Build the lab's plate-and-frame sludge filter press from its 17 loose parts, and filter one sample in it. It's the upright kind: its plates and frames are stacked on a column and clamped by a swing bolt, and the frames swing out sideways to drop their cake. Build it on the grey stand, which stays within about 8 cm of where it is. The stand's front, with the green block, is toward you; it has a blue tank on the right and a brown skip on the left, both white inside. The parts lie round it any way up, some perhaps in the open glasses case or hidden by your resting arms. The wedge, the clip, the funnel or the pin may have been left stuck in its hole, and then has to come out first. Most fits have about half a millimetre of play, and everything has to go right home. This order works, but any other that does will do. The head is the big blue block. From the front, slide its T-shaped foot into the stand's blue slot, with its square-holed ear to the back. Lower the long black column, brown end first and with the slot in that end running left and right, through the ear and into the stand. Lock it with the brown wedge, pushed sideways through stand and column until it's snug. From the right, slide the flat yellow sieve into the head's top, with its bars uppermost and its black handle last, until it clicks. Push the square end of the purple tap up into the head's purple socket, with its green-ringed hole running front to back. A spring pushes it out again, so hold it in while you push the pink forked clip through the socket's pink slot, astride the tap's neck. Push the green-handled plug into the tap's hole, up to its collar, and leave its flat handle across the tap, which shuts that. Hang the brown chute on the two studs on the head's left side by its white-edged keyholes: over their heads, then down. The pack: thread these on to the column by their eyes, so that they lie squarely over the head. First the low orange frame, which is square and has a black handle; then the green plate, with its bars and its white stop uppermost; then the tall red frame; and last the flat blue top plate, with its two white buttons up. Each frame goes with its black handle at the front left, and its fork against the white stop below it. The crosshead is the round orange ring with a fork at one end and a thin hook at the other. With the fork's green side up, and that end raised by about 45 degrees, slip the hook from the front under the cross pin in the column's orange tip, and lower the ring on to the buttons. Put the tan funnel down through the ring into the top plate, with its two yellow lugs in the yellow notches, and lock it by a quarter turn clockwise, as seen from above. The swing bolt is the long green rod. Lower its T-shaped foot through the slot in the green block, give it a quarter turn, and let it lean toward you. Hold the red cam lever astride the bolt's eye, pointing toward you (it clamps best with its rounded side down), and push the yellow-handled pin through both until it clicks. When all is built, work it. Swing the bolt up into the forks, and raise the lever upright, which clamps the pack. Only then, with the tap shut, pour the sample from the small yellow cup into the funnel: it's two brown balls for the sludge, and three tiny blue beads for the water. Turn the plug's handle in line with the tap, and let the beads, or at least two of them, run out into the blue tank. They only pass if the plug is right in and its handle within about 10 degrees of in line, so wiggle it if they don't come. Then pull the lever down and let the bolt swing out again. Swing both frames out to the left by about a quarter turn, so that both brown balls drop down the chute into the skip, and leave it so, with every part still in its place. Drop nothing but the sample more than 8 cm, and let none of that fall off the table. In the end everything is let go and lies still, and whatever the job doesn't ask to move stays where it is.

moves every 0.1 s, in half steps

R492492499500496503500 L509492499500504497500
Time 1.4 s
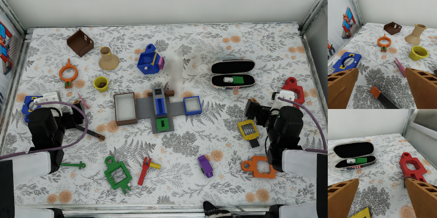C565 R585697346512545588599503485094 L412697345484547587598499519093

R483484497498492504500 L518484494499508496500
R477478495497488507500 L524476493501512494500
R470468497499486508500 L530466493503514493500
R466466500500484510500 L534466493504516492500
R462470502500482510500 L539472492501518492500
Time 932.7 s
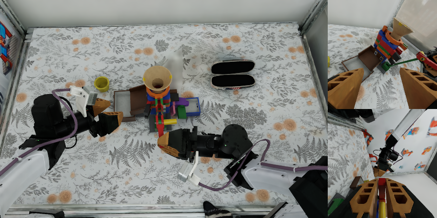C565 R494666301400500509500400508012 L463675331579533552561457434071

R502522482514504500490
R501522484513502501490
R500520490513504501490
R500518490513502501490
R500516490509502499490
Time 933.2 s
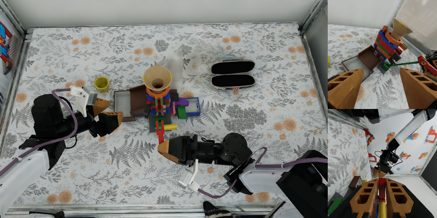C565 R494669298400498509501400498012 L463675331579533552561457434071

R501516492509502499490
R501518492512504499490
R500516493509502499490
R499512496
R500508500
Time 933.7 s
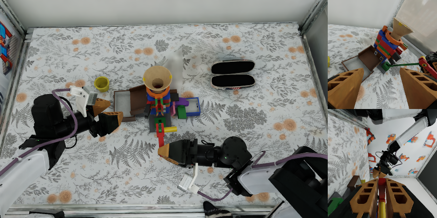C565 R494671297400498509502400491012 L463675331579533552561457434071

R502508499
R502508499
R500508500
R500506500
R500506500
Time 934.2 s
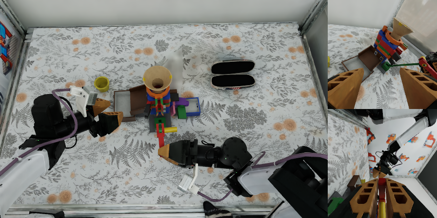C565 R494671297400498510502400491012 L463675331579533552561457434071

R500506500
R500506500
R501506502
R501504502
R501504502
R501506502
R501504502
R501504502
R501504502497502500514
R501504502497502500509
R501504502497502500507
R497496500
R498492497
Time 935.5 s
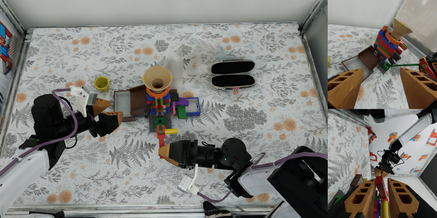C565 R494673297401499512500400493021 L463675331579533552561457434071

R498492497
R498492497
R498492497502498503513
R498492497502498503513
R498492497504498502508
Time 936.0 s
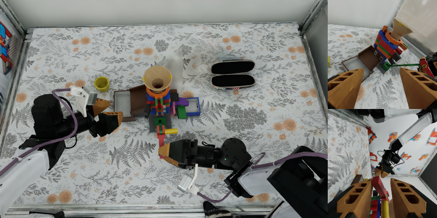C565 R494673297401499512500400494033 L463675331579533552561457434071

R498492497
R499492498
R499492498
R499492498504498502516
R499492498504498502516
R500492500504498502509
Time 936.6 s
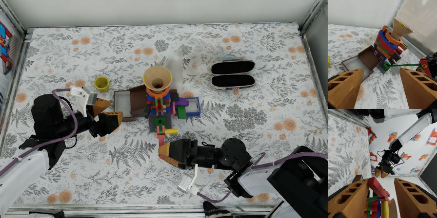C565 R494673297401499511500400494049 L463675331579533552561457434071

R498492501
R498494501
R498494501
R498494501503500500517
R498496501501500502517
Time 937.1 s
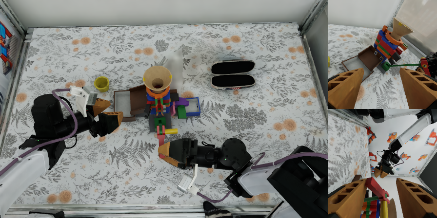C565 R494672297401499511500400493057 L463675331579533552561457434071

R500496500501500502509
hold
hold
hold
R500500500500500500516
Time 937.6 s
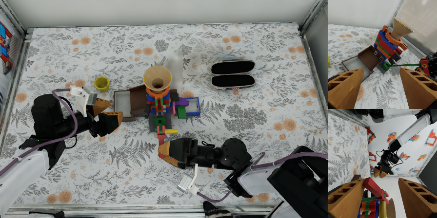C565 R494672297401498511501400492069 L463675331579533552561457434071

R500500500500500500516
R500502500499500498509
hold
hold
hold
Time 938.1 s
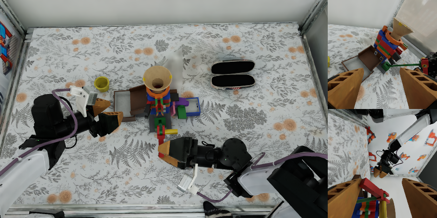C565 R494672297401498511501400492081 L463675331579533552561457434071

R500502500499500498512
R500502500499500498512
R500502500499500498506
hold
hold
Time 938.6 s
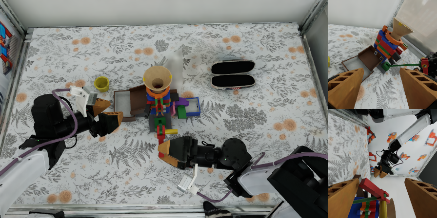C565 R494672297401498511501400492092 L463675331579533552561457434071

hold
hold
hold
R504500499
R510500500
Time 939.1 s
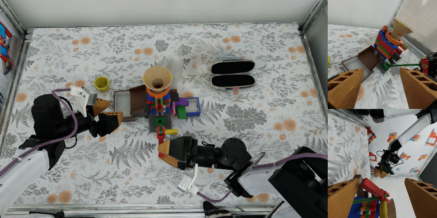C565 R494672297401499511501400492092 L463675331579533552561457434071

R519500499
R527504496
R534506496
R537512493
R535514490
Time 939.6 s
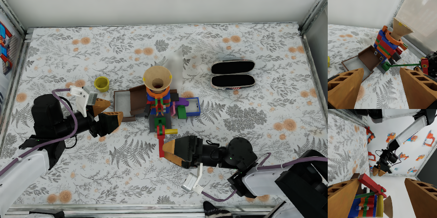C565 R498670297401497511502400491092 L463675331579533552561457434071

R525514490
R523514491
R526512491
R529510492
R530508491
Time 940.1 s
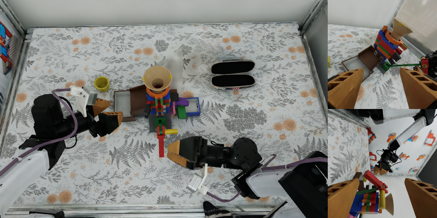C565 R501671297401499511501400492092 L463675331579533552561457434071

R523506491
R519506492
R513504491
R513504493
R513506493
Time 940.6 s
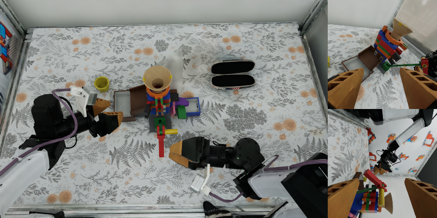C565 R502671297401498510501400492092 L463675331579533552561457434071

R513508493
R509504496
R506500498
hold
hold
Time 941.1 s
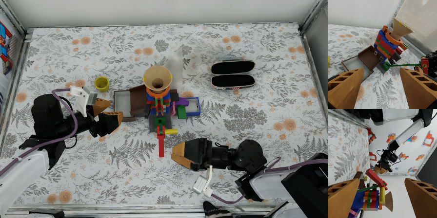C565 R503671296401498511501400492092 L463675331579533552561457434071

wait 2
R500504500
R500504500
R500504500
R500504500
R498504501
hold
R504504509485502503500 L509502496495492489460
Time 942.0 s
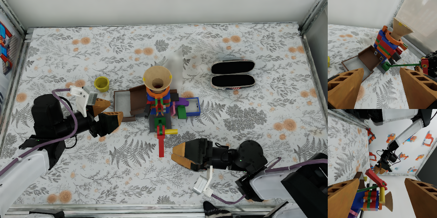C565 R503671296401498511501400492092 L463675331579533552561457434071

R508506519472506505500 L520504490487484478460
R514504527459508507500 L527508486482476468470
R515500528454510511500 L526504491479468464490
R517496530451510510500 L520492500482464461495
R515500531449512512500 L517484507485460459500
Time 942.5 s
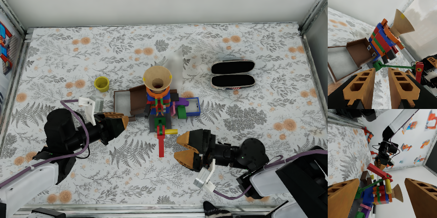C565 R506673300401498516505401515092 L470679326580528553558438446022

R516498533449512512500 L516486508485458459500
R514500534449512512500 L516488508483458458500
R516500536449514512500 L513486511484456457500
R514500537448514513500 L508484511483454456500
R515502541447516511500 L505484511484454457500
